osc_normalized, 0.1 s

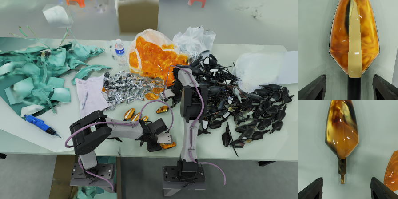R 409 -184 72, -10 15 -98, 89 45 -2, 54. L 147 -98 27, 6 -35 -93, -99 -12 -1, 53. Camera -163 -43 901, 57 0 -82, 3 -100 2

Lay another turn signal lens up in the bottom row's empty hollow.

[0.000, 0.000, 0.000, 0.000, 0.000, 0.000, -0.22, 0.002, -0.002, 0.002, 0.000, 0.000, 0.000, -0.21]
